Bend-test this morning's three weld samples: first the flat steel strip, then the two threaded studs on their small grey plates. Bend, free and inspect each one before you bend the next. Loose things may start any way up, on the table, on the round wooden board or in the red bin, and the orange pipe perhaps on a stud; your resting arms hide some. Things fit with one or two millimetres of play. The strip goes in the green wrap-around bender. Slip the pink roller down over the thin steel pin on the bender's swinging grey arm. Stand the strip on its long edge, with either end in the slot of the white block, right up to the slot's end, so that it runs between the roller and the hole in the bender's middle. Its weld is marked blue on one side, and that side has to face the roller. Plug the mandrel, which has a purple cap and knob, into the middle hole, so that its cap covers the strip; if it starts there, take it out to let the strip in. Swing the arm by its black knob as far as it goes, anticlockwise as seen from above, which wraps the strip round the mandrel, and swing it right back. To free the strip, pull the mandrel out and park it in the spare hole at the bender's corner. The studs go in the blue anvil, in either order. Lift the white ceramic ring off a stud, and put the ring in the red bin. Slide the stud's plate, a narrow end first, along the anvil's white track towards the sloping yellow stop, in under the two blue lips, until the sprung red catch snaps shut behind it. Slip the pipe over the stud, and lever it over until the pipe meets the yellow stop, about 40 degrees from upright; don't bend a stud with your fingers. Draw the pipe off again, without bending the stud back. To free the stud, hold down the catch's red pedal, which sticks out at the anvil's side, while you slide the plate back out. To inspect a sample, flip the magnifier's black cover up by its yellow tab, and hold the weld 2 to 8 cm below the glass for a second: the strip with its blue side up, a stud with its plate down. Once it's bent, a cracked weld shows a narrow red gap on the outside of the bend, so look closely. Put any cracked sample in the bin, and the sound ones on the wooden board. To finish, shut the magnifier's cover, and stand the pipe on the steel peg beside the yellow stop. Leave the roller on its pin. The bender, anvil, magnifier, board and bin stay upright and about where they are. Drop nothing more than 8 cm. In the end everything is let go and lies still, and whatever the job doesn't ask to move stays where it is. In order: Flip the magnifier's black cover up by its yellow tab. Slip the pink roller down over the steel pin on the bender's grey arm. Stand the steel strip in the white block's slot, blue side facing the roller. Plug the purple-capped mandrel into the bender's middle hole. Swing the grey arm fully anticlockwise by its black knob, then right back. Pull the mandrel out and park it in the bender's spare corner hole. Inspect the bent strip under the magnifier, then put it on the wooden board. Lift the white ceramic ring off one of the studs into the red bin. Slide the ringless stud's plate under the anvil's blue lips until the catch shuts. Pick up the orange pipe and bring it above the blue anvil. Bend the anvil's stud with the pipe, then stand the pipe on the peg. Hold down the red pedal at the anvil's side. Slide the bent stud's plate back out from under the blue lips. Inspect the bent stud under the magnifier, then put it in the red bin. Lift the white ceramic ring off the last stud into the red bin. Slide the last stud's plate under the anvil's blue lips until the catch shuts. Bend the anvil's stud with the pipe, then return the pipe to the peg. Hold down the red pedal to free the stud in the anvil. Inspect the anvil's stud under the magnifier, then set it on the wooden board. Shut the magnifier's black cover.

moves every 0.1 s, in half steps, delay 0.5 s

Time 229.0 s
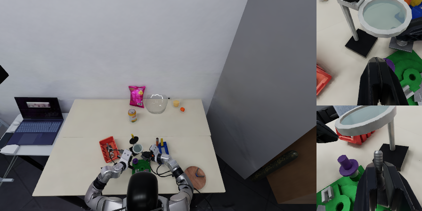C549 R483752366412530536544526586010e548737310 L464746359535560572589503455000e421731299

R552476477496514498490
R552474479497514500490
R563474478496516498490
R576472472495520496490
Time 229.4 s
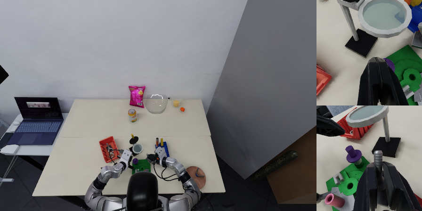C549 R493750360416534542551527581010e556736303 L464746359535560572589503455000e421731299

R555474480497514500490
R556474481500516500490
R567474480499520498490
R580472474499522498490
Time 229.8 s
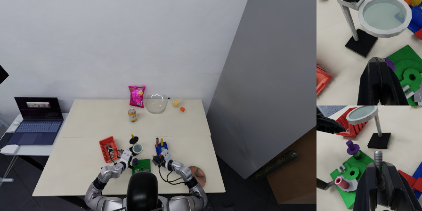C549 R501746356420536548558527577010e562733297 L464746359535560572589503455000e421731299

R557474483502516499490
R558476485503516500490
R569476482503520500490
R584478476502524499490
